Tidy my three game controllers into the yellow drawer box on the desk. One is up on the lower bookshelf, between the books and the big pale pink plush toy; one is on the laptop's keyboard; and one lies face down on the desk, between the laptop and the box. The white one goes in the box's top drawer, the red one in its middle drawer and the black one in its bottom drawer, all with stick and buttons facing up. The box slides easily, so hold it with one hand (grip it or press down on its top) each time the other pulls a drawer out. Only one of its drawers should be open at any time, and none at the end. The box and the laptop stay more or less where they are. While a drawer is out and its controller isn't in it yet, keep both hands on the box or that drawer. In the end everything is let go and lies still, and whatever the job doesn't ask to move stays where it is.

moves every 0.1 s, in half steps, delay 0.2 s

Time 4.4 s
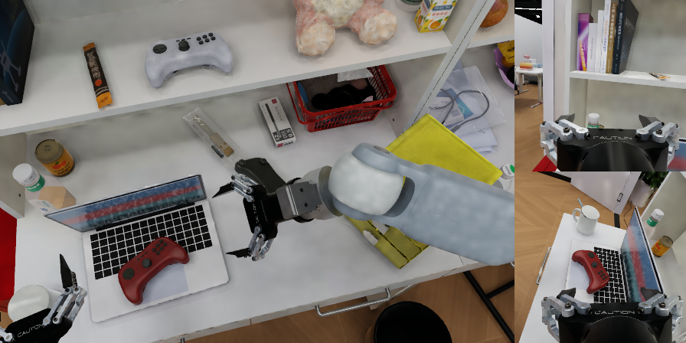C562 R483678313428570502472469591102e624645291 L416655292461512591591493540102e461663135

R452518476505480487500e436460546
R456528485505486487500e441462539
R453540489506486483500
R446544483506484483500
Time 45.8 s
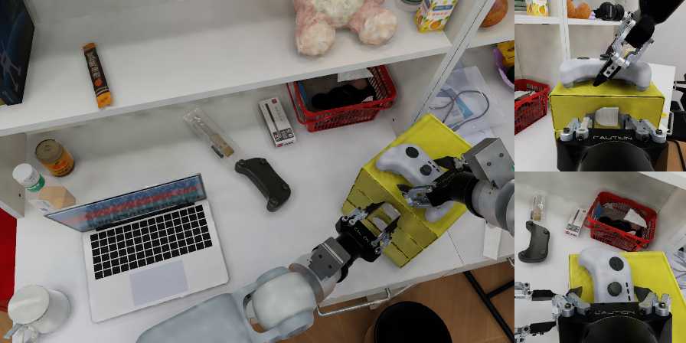C562 R577674340481581556582483554083e650562252 L569686326572531562566498425038e433671240

R504506513480486508500 Le494488511
R506508511484490507500
R505508507491494502500e480482516
R507510505e479478512
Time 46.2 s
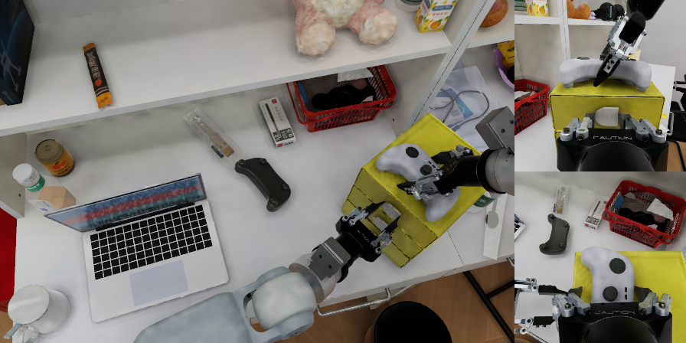C562 R576676341468586539576498565083e651563252 L569686326572531562566498425038e432670241

R504512501
R502512498
R502510498
R502510500
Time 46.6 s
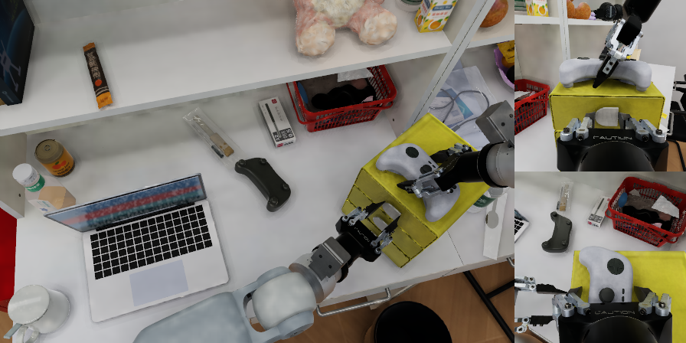C562 R576677341467587537575500566083e648561254 L569686326572531562566498425038e432670241

R502510498 Le496492507
R505510497 Le496492507
R505510495 L476502479
R505510495 L453502460
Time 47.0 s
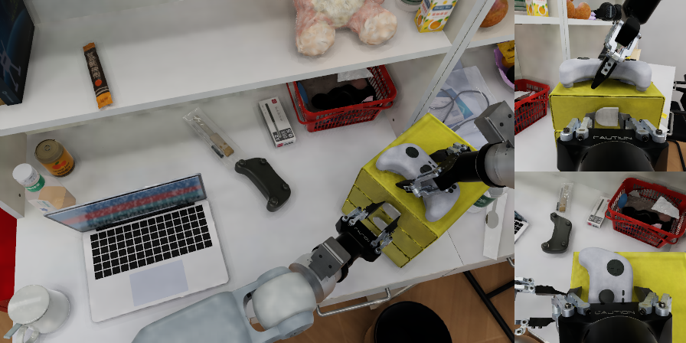C562 R576677342467587537575500566084e648561255 L569686326572531562566498425038e431669241

R505510495e493492503 L462502466
R505510495e493492505 L462502466
R505510493 L451502458
R505510493 L445502450
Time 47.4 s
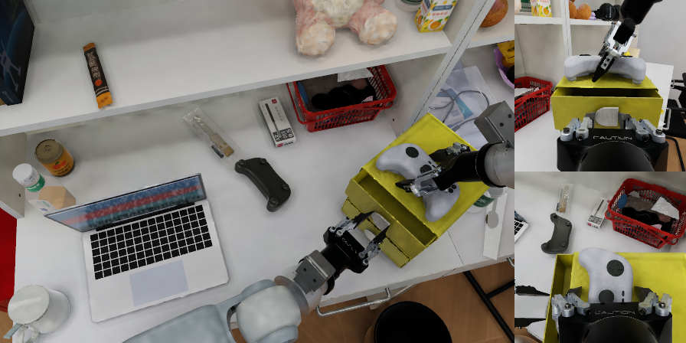C562 R576677342467586538575500567084e648561255 L562686320572531562566499425038e424667236

R505510493 L445502450
R505510493 L448502453
R505510493 L457502461e467482442
R505510493 L467502469e477488453
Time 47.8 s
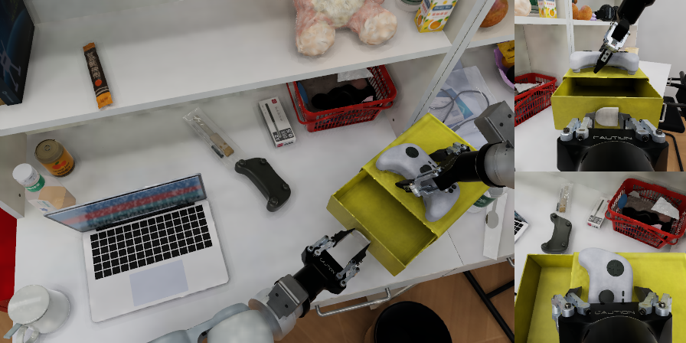C562 R576677342467586538575500567084e648561255 L550685310572531562566499425038e414661225

R505510493 L473502474
R505510493 L476502477
R505510493 L481502482
R505510493 L485502485
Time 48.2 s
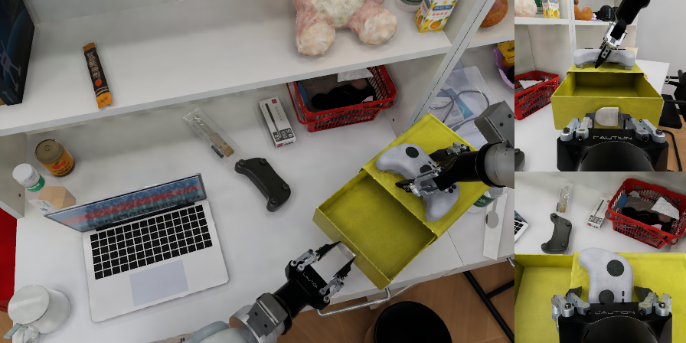C562 R576677342467586538575500567084e648561255 L545685305572531562566499425038e409658218

R505510493 L486502487
R505510493 L488502487
R505510493 L488504487
R505510495 L488504487
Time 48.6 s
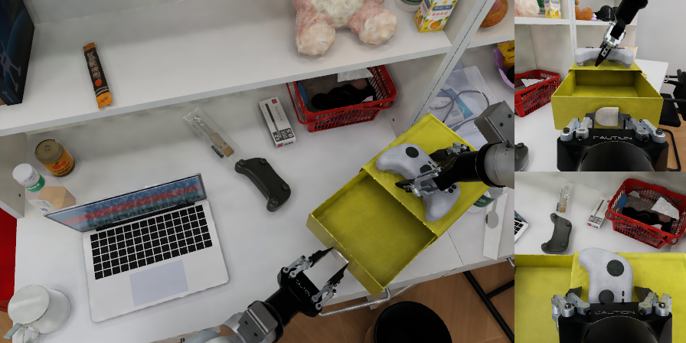C562 R576677342467586538575500566084e648561255 L542685302572531562566499425038e407655214

R505510495 L492502490
R505510495 L495502493
R505510493 L499504496
R505510493 L500504498
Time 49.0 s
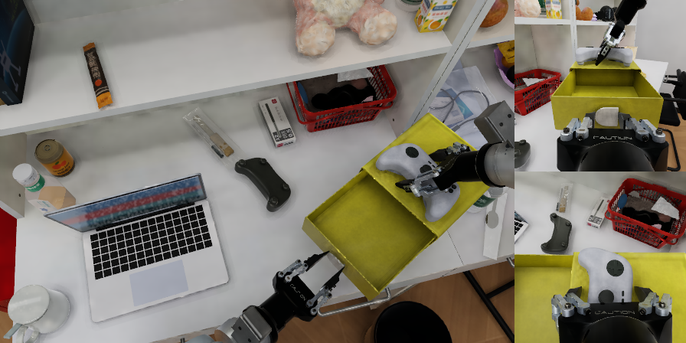C562 R576677342467586538575500566085e647560255 L540685301572531563566499425038e405653212

R505510493
R505510493
R505510493
R505510493
R505510493
R504500493498500500485
R502492490498500500485
R501492494498502500460
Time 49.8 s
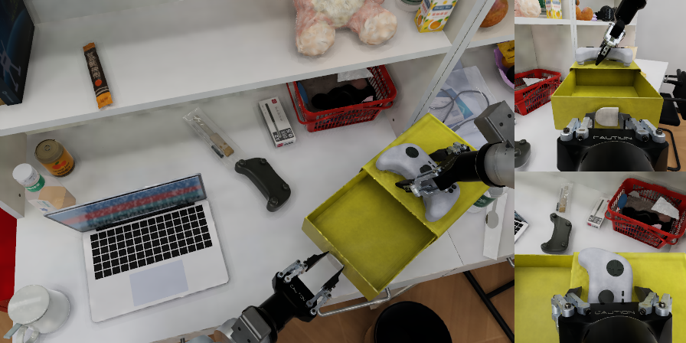C562 R576677342467587537575500566084e647560255 L540685301572531563566499425038e405653212

R500496498500500500460
R500498500500500500460
R500500500500500500460
R500500500500500500460
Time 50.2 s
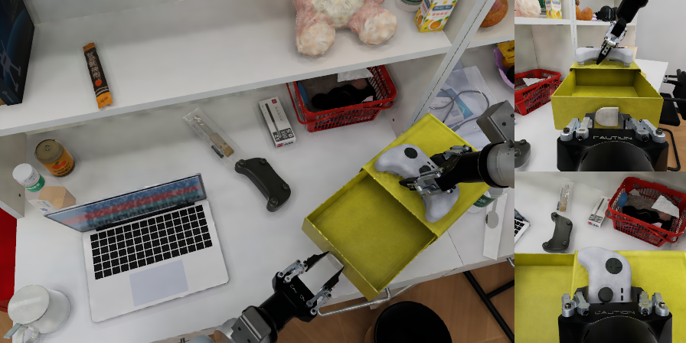C562 R576677341467587537575501566065e648560254 L540685301572531563566499425038e405653212

R486480489
R472460476
R450464463502494500490
R441482460504492501490e478470498
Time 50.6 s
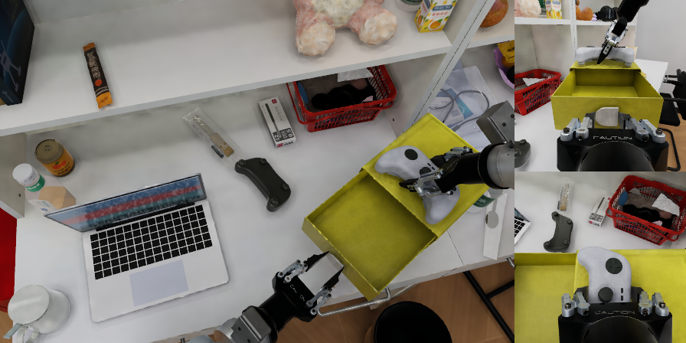C562 R575675339467587536576501566065e647559253 L540685301572531563566499425038e405653212

R442494456502492500490e475472505
R444496454500494498490
R440498451500494500490
R440498451500492500490
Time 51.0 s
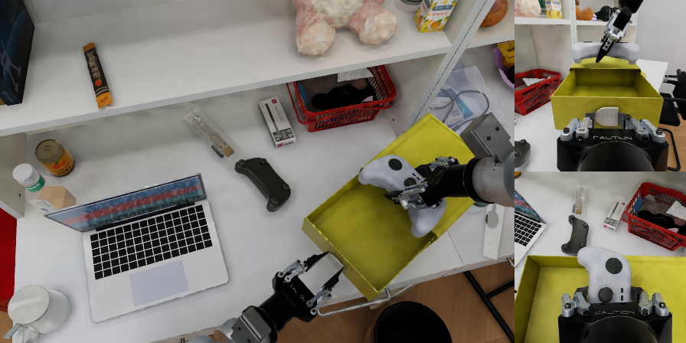C562 R565672331466587536573500568065e644554252 L540685301572531563566499425038e405653212

R444508454500492500490
R444518456500492500490
R450522455500494502490
R467542471
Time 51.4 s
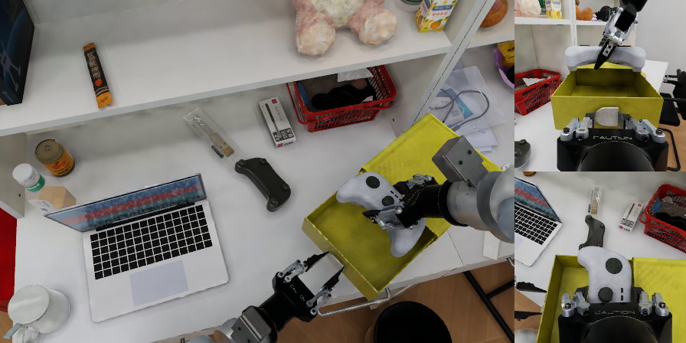C562 R553674322465587535570500571065e640552257 L540685301572531563566499425038e405653212

R483562484
R492568488
R493566493
R496568497
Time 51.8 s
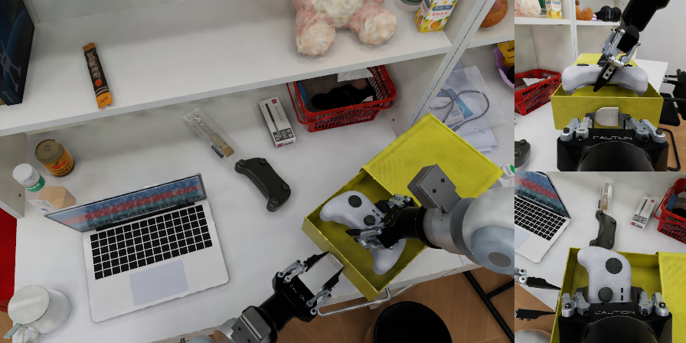C562 R549682318464587535569500572065e636555265 L540685301572531563566499425038e405653212

R500546500
R498524500
R497504505
R497500504
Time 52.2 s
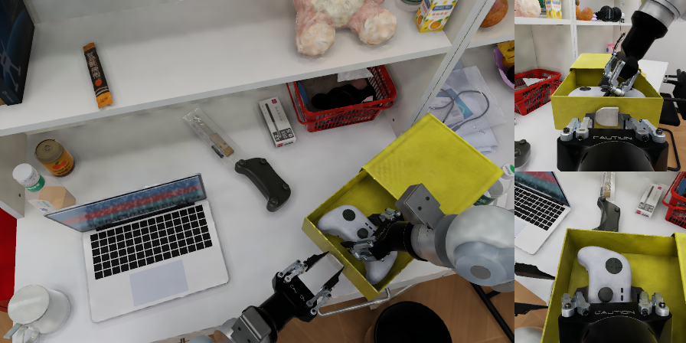C562 R549693317464587534569501572065e633560274 L540685301572531563566499425038e405653212

R497498505500498500514
R497496505500498500512
R497496505502500500511e506506499
R497496504e506506499
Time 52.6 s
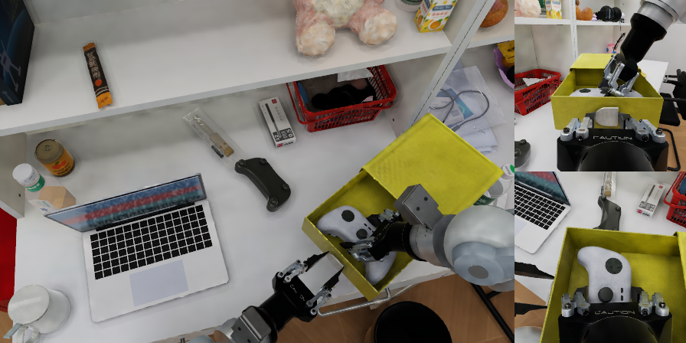C562 R549694317464587533569501573068e633560275 L540685301572531563566499425038e405653212

hold
hold
hold
R498476498
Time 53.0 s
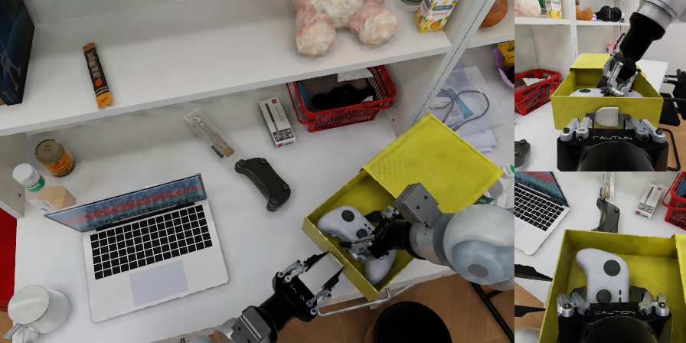C562 R549694318464587534569500572074e634560274 L540685301572531563566499425038e405653212

R498454500
R497424505
R499410504
R499402506e532476423
R499402506e527478426
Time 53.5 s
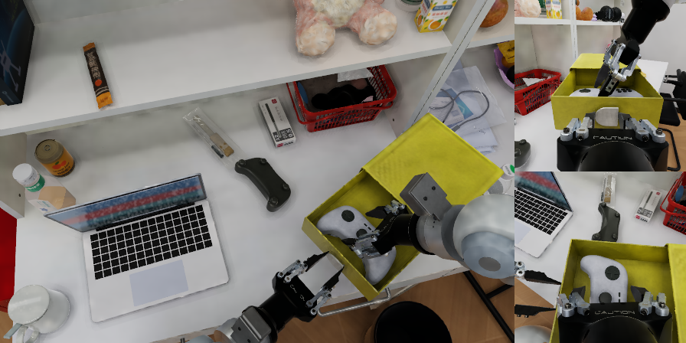C562 R549684317464587533569501573074e636556266 L540685301572531563566499425038e405653212

R495414507
R496428509
R498460508
R498482510e488484487
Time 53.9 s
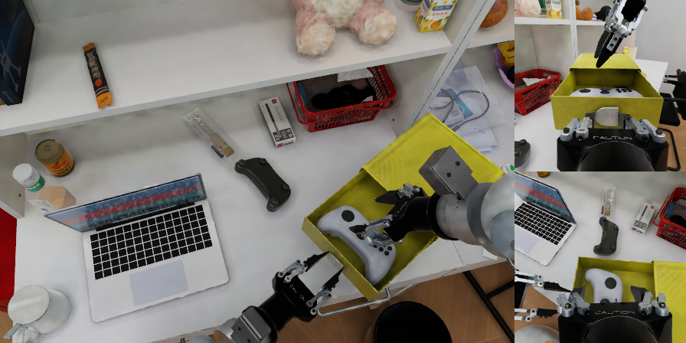C562 R549667316464587533569501573074e641551253 L540685301572531563566499425038e405653212

R499496504e488486498
R503496505
R501496504
R501496504
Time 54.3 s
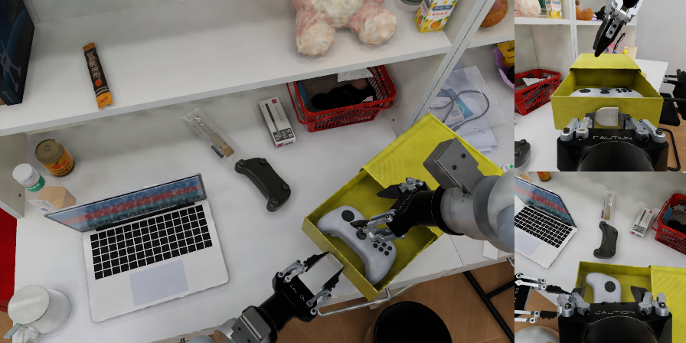C562 R548664317464587534569501573074e640549250 L540685301572531563566499425038e406654212

R501498504
R501498504
R501498504
R499498504
R499496504
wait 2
L523502517
L545502538
L535502529
L535502529
L545502538
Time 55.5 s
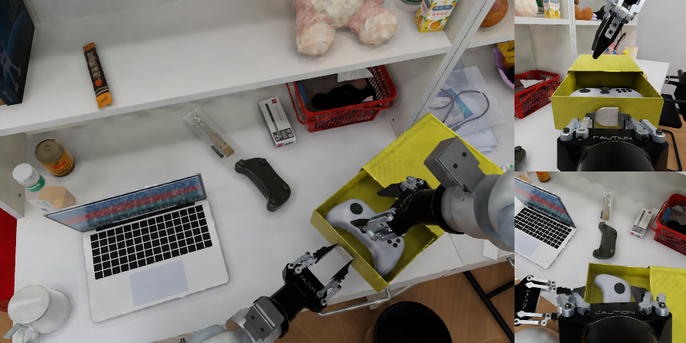C562 R548663317464587534569500573074e640549250 L545685305572531563566499425038e410658218

L551502543
L550502545e553540543
L552502545e555538542
L547502542
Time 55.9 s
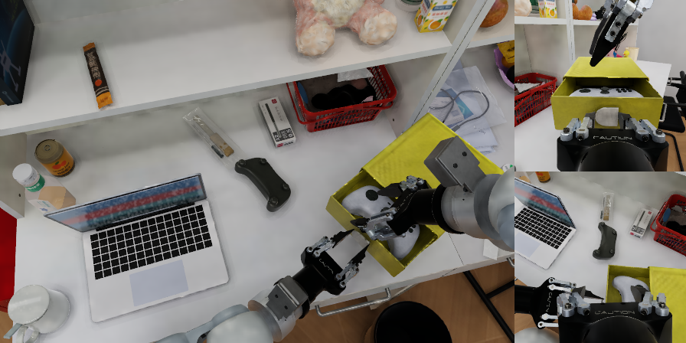C562 R548663317464587534569500573074e640549250 L554685313572531563566499425038e417664226

L529502526
L522502521
L524502521
L524502521
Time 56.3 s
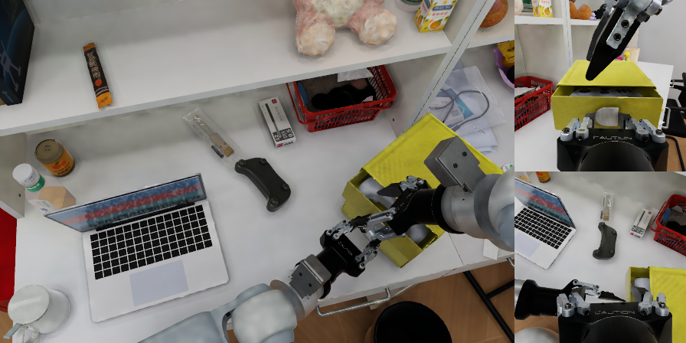C562 R548663317464587534569500573074e640549250 L562686320572531562566499425038e426670233

L519502516
L512502511
L508502510
L510502510
